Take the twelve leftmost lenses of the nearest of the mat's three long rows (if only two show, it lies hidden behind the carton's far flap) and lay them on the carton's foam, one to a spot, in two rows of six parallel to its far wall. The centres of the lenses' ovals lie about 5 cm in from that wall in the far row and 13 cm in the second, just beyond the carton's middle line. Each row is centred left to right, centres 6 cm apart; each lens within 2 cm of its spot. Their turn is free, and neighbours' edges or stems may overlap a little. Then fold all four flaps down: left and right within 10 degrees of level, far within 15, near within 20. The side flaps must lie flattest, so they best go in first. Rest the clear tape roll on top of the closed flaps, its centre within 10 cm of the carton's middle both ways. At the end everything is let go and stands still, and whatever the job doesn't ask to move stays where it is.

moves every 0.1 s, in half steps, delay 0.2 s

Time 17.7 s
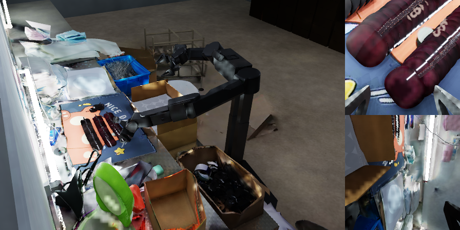C534 R476721701413537467465407488099e513722794 L429773595452584524525486596076e524704585

hold
L498500504
L498500504
hold
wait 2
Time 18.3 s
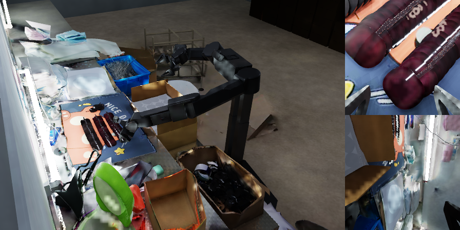C534 R476721701413537467465407488099e513722794 L429773596452584525525486596076e524704586

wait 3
L501508501503500497500
L501516504506500497500
L500522503
L500522503
L499508501
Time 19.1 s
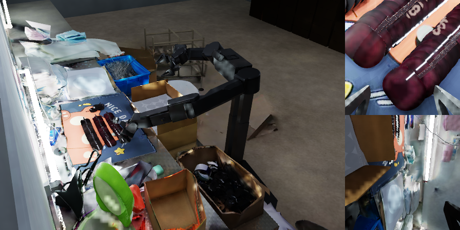C534 R476721701413537467465407488099e513722794 L430776596454585525526486596076e524705587

L498504504
L501504504
L500504506
L501504504
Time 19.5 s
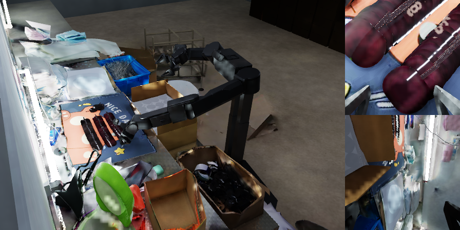C534 R476721701413537467465407488099e513722794 L429777595453584525525485596076e523707587

L501504504
L501504504
L501504504
L501504504
L503504503
L501504504
L503504503
L503504503
L503506503497500500495
L501508501494500500495
L500500500500500500494
L500500500500500500494
L500500497497500500494
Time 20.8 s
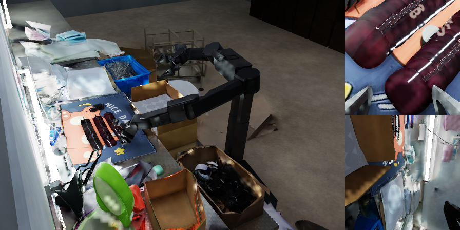C534 R476721701413537467465407488099e513722794 L429777595452584524523485596071e523707587

L501500499497500500495
hold
L503500503
L503500503
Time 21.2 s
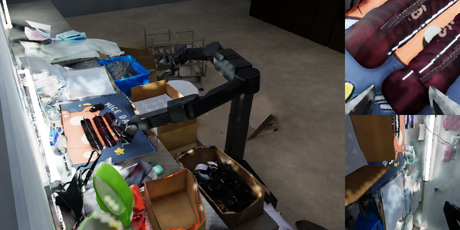C534 R476721701413537467465407488099e513722794 L428777594451584523522486597063e523707587

L503500503
L501498504
L501498504
L501498504
L501498504
L501498504
L500498503
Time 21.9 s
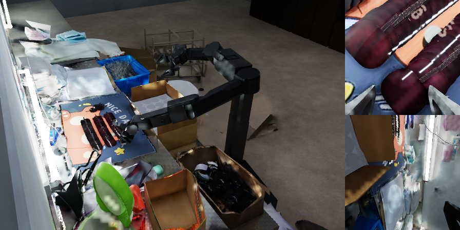C534 R476721701413537467465407488099e513722794 L429777594451584524522486596063e523707587

L500500503499506499500
L499504501497508500500
L495504494497500500495
L496506493497498500495
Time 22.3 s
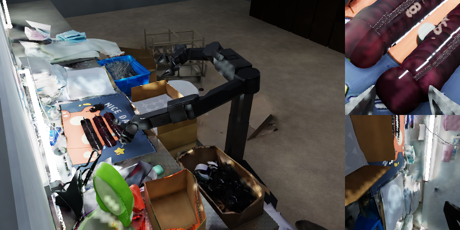C534 R476721701413537467465407488099e513722794 L429777596453584526527486595063e523707587

L498504491499498501494
L499504493500498500494
L499504490499498499494
L498504491499500499494
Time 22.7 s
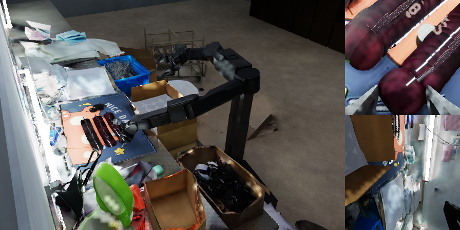C534 R476721701413537467465407488099e513722794 L429777596452584525526486596056e523707588

L498504491
L500506489
L502504490
L503504492
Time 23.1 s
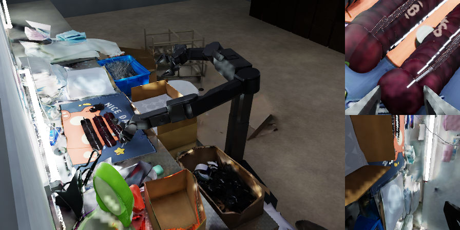C534 R476721701413537467465407488099e513722794 L428777596453584526527486595051e522707589

L503504492
L500490489499498501500
L498476483498498504500
L494460484497500506500
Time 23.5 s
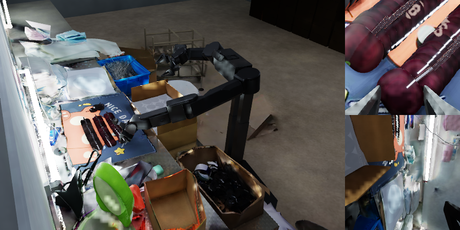C534 R476721701413537467465407488099e513722794 L428777596452584525526486596051e522707589

L490446480497502508500
L485440484497502508500
L482434486498502510500
L483440491498502510500
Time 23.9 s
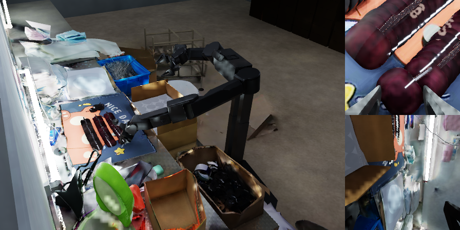C534 R476721701413537467465407488099e513722794 L428776594452584524525487596050e523707588

L486452491498500507500
L490462493
L490464495500502506500
L489462497498502507500
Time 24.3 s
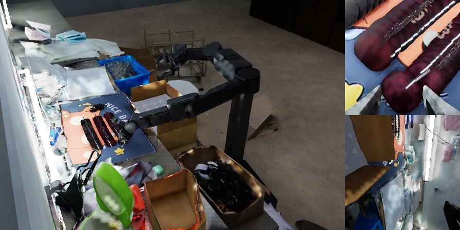C534 R476721701413537467465407488099e513722794 L428773593451584524526488596050e523705588

L489464494498500507500
L492468497
L496482501
L498496504
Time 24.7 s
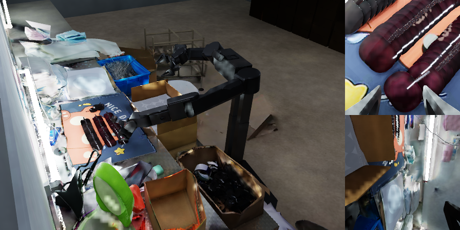C534 R476721701413537467465407488099e513722794 L427769592449583523526490596050e523704587

L501500504
hold
hold
hold
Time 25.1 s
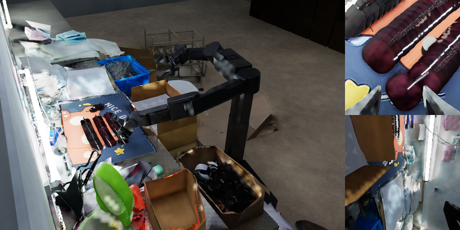C534 R476721701413537467465407488099e513722794 L427769593449583523527490596050e523703587

L497498497
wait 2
L506510497499502496528
L516524496495504491528
L510532493495502494516
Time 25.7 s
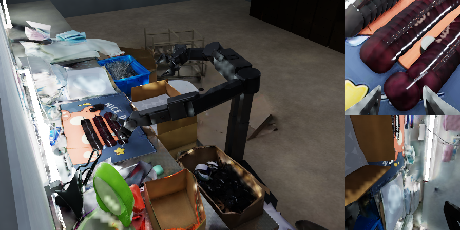C534 R476721701413537467465407488099e513722794 L427769593450583524528490595061e523703587

L506534500
L503532497
L506528503
L502518509
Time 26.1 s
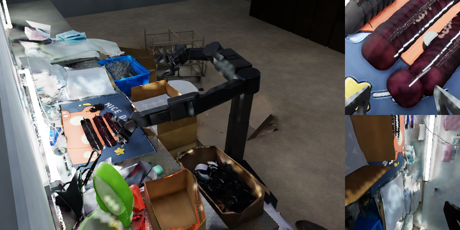C534 R476721701413537467465407488099e513722794 L428771591451584522528491596077e523703587

L501514513
L501512513
L501514513
L501512510
L501510504
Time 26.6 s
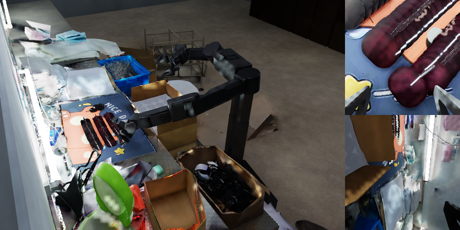C534 R476721701413537467465407488099e513722794 L428772591451584522528491595077e523704587

L501506499
hold
hold
hold
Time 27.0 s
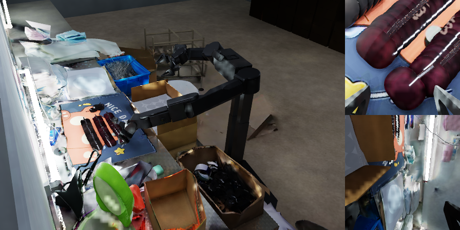C534 R476721701413537467465407488099e513722794 L428773592452585522528491595077e523705588

hold
L501510504501504499500
L502518509501508499500
L501524501
L502522496
L500510492499498501495
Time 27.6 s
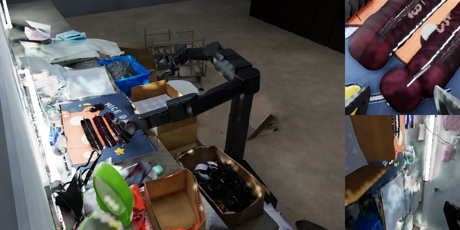C534 R476721701413537467465407488099e513722794 L429776593454585525532490594077e522707590

L500504494499498501495
L501504499500500500494
L503504500501500499494
L503504500501500499494
